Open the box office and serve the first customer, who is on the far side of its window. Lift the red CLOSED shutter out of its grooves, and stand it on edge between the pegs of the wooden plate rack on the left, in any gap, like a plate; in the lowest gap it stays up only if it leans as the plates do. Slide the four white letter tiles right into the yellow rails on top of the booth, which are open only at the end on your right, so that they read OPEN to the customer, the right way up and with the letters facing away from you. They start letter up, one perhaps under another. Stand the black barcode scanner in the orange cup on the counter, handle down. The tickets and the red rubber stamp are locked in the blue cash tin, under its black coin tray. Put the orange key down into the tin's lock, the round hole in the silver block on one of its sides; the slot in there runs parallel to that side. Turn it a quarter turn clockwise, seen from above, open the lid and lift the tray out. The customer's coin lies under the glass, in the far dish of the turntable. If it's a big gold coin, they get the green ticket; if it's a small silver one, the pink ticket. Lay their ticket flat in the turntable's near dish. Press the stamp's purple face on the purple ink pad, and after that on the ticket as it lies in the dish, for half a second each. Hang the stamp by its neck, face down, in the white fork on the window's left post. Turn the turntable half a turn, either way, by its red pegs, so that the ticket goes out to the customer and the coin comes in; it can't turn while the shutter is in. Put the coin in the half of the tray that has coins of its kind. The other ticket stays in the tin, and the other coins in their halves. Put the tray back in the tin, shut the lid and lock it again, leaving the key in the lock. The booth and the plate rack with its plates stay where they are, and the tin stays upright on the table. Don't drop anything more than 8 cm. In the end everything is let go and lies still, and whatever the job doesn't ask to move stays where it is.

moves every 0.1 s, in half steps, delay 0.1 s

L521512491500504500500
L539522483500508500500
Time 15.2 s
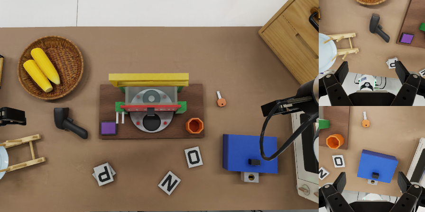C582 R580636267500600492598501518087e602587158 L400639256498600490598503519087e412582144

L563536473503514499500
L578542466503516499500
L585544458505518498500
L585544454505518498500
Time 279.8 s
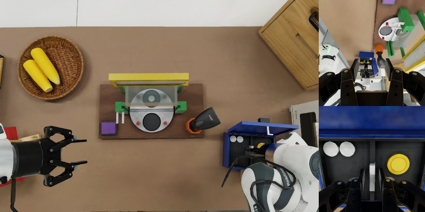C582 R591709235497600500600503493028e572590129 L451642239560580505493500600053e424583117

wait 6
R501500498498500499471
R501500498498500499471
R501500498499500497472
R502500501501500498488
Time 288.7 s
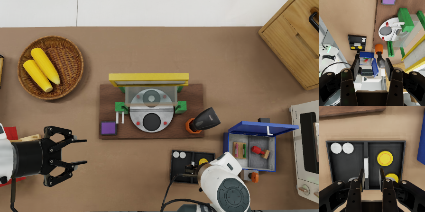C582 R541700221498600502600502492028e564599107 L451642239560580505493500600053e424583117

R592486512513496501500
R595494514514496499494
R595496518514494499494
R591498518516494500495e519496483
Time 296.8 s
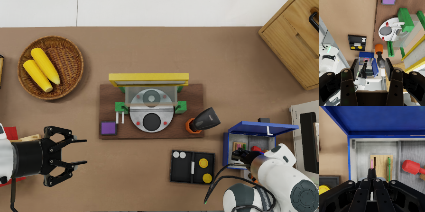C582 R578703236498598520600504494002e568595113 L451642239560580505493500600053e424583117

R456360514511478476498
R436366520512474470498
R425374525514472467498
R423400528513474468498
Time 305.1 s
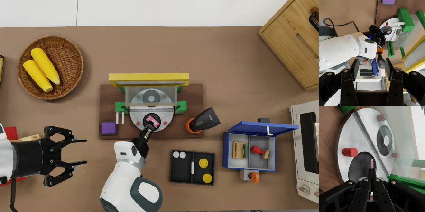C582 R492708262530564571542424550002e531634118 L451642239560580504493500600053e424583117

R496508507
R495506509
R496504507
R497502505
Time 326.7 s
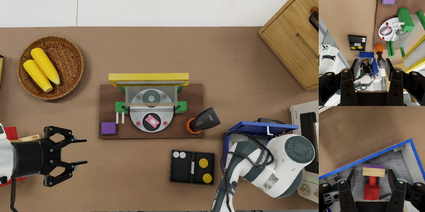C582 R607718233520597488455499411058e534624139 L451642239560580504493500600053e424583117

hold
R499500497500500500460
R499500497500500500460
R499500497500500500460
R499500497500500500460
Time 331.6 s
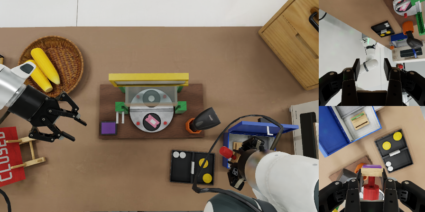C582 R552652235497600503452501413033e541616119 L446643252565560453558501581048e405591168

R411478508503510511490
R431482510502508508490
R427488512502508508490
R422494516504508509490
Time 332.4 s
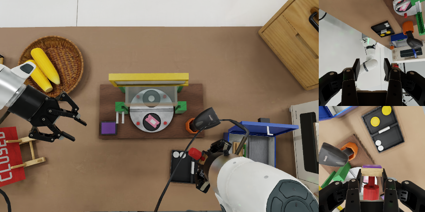C582 R529651234489599505450499414033e541616116 L446643252565560453558501581048e405591168

R412504522510510508490
R434504520507510504490
R431506521508510502490
R426506523509510505490
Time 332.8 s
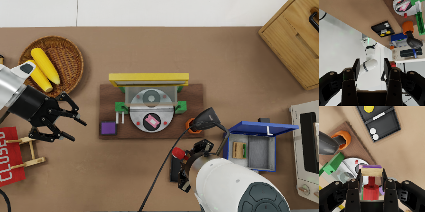C582 R518653234484599507449498414033e541617115 L446642252564560453558501581048e405591168

R411508524510510506490e490512501
R434506520510510503490
R432506519510510503490
R425506520509510505490
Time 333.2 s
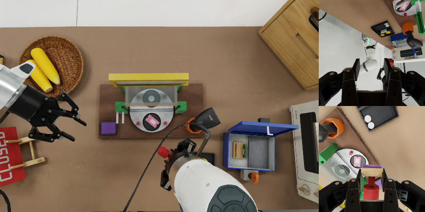C582 R506655235481598510448499415033e540619115 L446642252564561453558501581048e405591168

R411508524510510508490
R432506524509510505490
R430506523509510505490
R425506525509510505490
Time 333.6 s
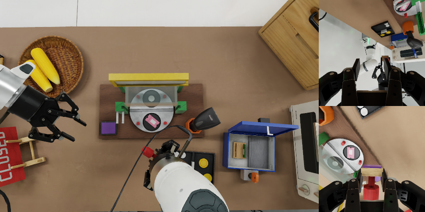C582 R495657235477597512447498415033e539620114 L446643252565560453558501581048e405591168

R412508527510510508490
R433506527509510505490
R429508529509510505490
R428508531509512505490
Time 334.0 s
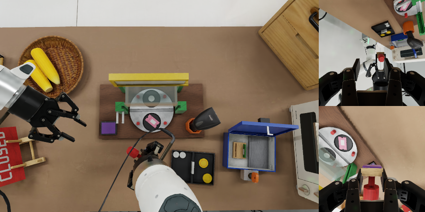C582 R484659234474595514447498416033e538622114 L446642251564560453558501581048e405591168

R423508532509512505490
R431508533508510502490e483516527
R441506536508510502490e484514528
R451504535507510504490
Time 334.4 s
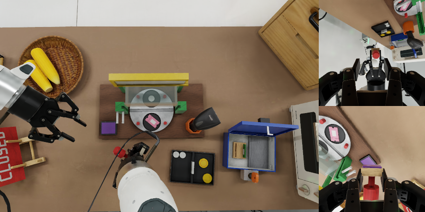C582 R474661234472594517445499416033e537624114 L446642251564560453558501581048e405591168

R457500533505510503490
R464498532505508503490
R468498533505508503490
R471498532505508503490
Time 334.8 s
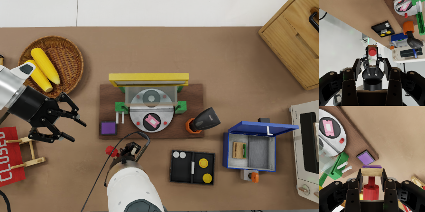C582 R469662235470594518445498417033e536624115 L446642251564560453558501581048e405591168

R474498531505508503490
R474498531506508501490
R475500532506508501490
R481498531504508500490
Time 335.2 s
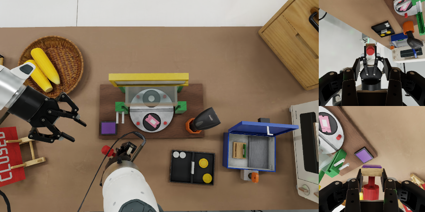C582 R465662235469593519445498417033e536625116 L446642251564560453558501581048e405591168

R485498531504508500490
R490498531504508500490
R492496530504508500490
R492496530504508500490
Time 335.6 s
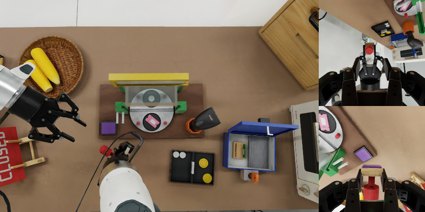C582 R465662235469593519445498417033e535626117 L446642251564560453558501581048e405591168

R492496530504508500490
R494498527503506499490
R497500519
R497500510
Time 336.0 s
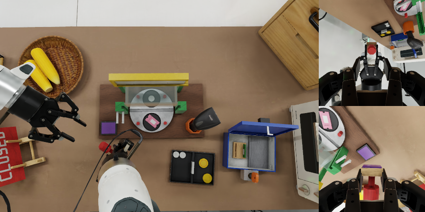C582 R464662239470593521442500419033e534626118 L446642251564560453558501581048e405591168

hold
R498498495
R501498494
R503498495
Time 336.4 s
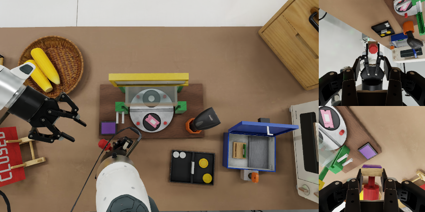C582 R463662239470593522442500419033e534627119 L446642251564560453558501581048e405591168

R503498495
R503498495
R503498495
R503498495
R503498495
R503498495
R503498495
R503500495
R504500497
R504500497
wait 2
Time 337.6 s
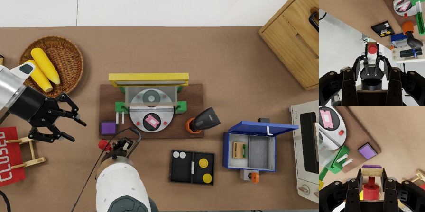C582 R464662239470593522442500419033e534627119 L446642251565561453558501581048e405591168

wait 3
L513510493499502497500
L527520485
L545536472
L555544462
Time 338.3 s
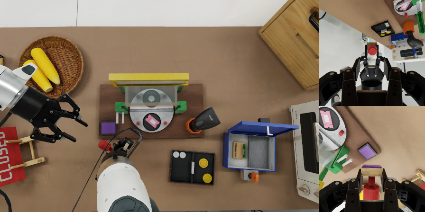C582 R464662239470593521442500419033e534627119 L448645251565559453558501581048e405591167

L551538462
L543532460
L536524465
L529520468
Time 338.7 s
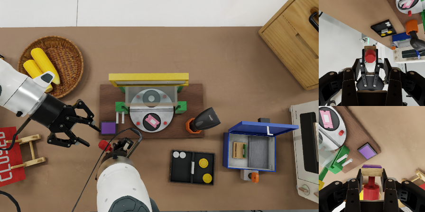C582 R464662239470593521442500419033e534627119 L455650247565559452559501581048e407589165

L527518472
L520512477
L518510480
L516508484
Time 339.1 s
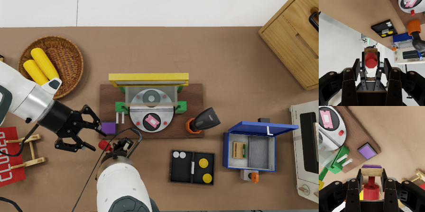C582 R464662239470593521442500419033e534627119 L458654244565559452559501581048e409588162

L518508485
L519508486
L520508484
L517506486
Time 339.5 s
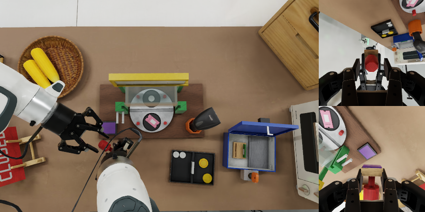C582 R464662239470593521442500419033e534627119 L460655243565559452559501581048e410587161

L513502489
L509498491
L507496492
L506496494
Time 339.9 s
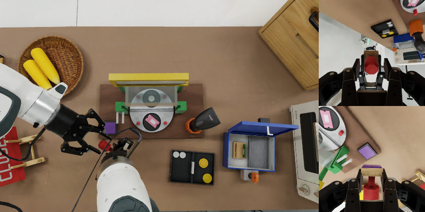C582 R464662239470593521442500419033e534627119 L460656242565559452559501581048e410587160

L506498494
L505498496
hold
hold
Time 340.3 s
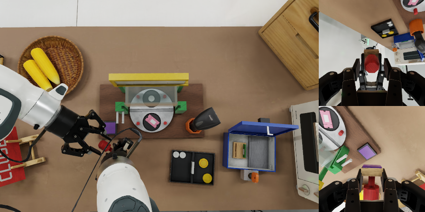C582 R464662239470593521442500419033e534627119 L461655241565560453559500581048e410587159

hold
hold
L499500502498500499460
L499500502498500499460
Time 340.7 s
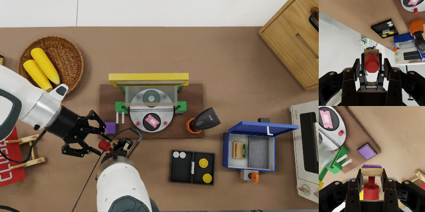C582 R464662239470593521442500419033e534627119 L461656241565560453559500581047e411586159

L499500502498500499460
L499500502498500499469
L499500502498500499474
L499500502498500499474
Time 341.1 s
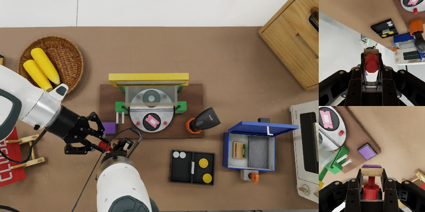C582 R464662239470593521442500419033e534627119 L461656241565560453559500581026e410587159

L499500502498500499474
hold
hold
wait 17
R500500500500500500518
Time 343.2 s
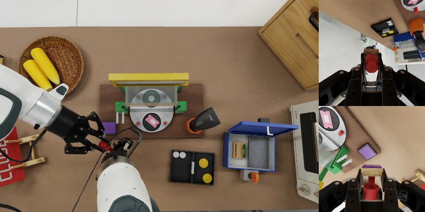C582 R464662239470593521442499419034e534626119 L461655241565559452559501581026e410587160

R500500500500500500518
R500500500500500500518
R500500500500500500513
L502502497
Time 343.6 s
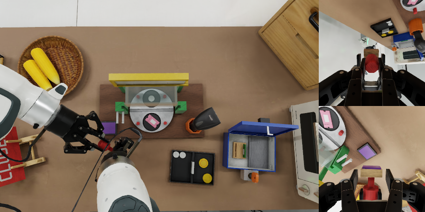C582 R464662239470593521442499419051e534626119 L461655242566559453558500581026e410587160

L503502495
L503502495
L503502495
L503502495
L503502495
L502502497
R507478495 L500502496
R516454488 L499502497
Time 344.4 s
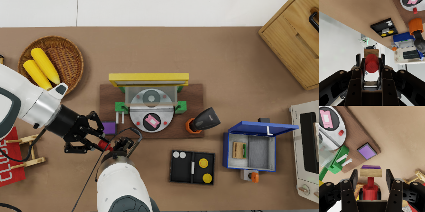C582 R464661239470593521442499419052e534626119 L461655242566559452559500581026e410587160

R528430483 L495510502508508507490
R537416475 L491520504515514510490
R536420472 L491522509519518511490
R555436475495500497500 L490524517524520511490
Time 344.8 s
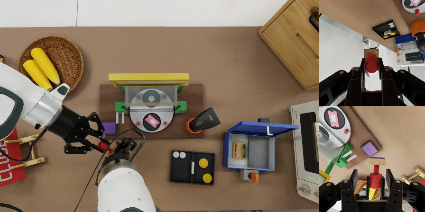C582 R468650238470592523442501419052e536623119 L460657240561562451563501578026e411587160

R571454482492500493500 L490526526528522511490
R581468490490500492500 L489526528528522511490
R590484495490498492500 L491528529528524511490
R596496501490498492500 L490528531528524511490
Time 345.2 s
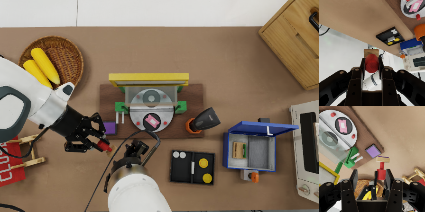C582 R478643238473594521441500419052e539619119 L459661241552571452571497571026e412587160

R602504502491498491500 L490528531528524511490
R581508499493498492500 L492522527524518506490
R581510499493498492500e517480498 L492522527524518506490
R584510501491498491500e516478500 L490524526523518508490
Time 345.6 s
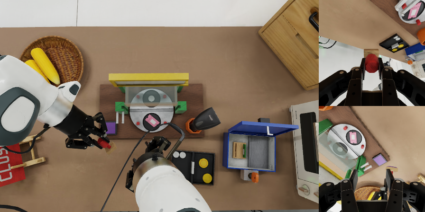C582 R491643240476596518441500420052e541616119 L458664243543578454578494563026e413587160

R593510501491498491500 L489526528526520510490
R576506499492496493500 L492520523521518507490
R578506500492496493500 L493520521523518508490
R584506501490496492500 L491522520525520509490
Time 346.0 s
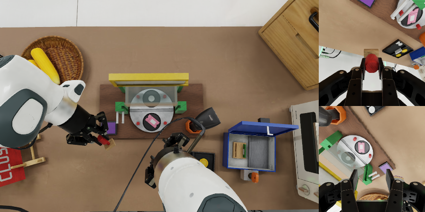C582 R502643241480597515441501420052e543614120 L456667245536583457583493556026e414587160

R596508505491498491500 L488524521526522510490
R579508502492498493500 L491520516523518508490
R580506503492498493500 L490522513523518508490
R585506504491498491500 L487524511525518509490
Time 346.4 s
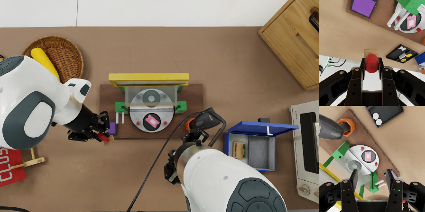C582 R515643243484598512441500419052e544611122 L455670248528588462588492546026e415587159

R596506505492498489500 L484528512526522510490
R576506503493498492500 L487522507523518508490
R579506502493498492500 L487522507522518510490
R583508503491496491500 L486522508524520511490
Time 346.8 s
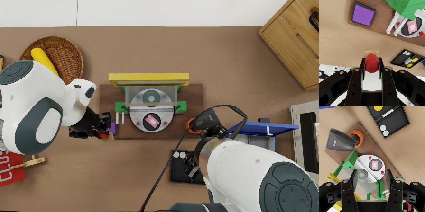C582 R527644245488599509441500420052e545609125 L454673250521592468592492538026e416586158

R596508505490496490500e514482519 L484526512525522512490
R576506503492498493500e514484517 L489522508523518508490
R578506504492498493500 L487522507523518508490
R581504502490498492500 L484522507525520509490
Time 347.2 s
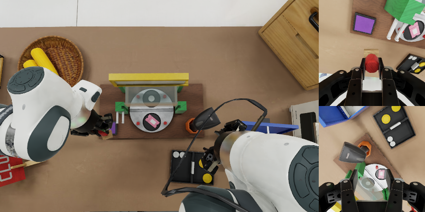C582 R538644247492599507441501420052e547608128 L453675252515595474595494530026e417586156

R594504504491496491500 L483524509525522512490
R575504501492496493500 L485520506522518510490
R579506502492498493500 L487522507524520511490
R580506501490498492500 L483526509528524511490
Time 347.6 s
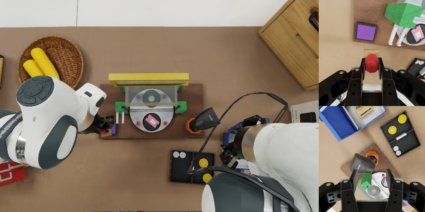C582 R551644249496600503441500419052e549605131 L452679254507598482598496520026e418585153

R577506502491498491500 L483526509528524511490
R554506498492498493500 L483538506525524512490
R528504495495496497500 L484544505524522511490
R511504492 L485546503522520510490
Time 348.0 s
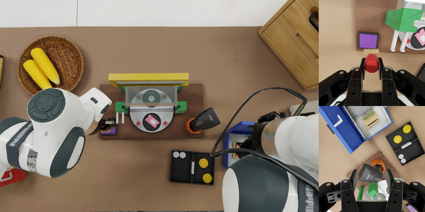C582 R560644250498600501440500420052e550604134 L450683256500600493600500509026e418584150

R502504492 L488542500517514507490
R502504492 L490536497511510504490
R502504492 L492528498508506502490
R501504494 L492522498508504502490
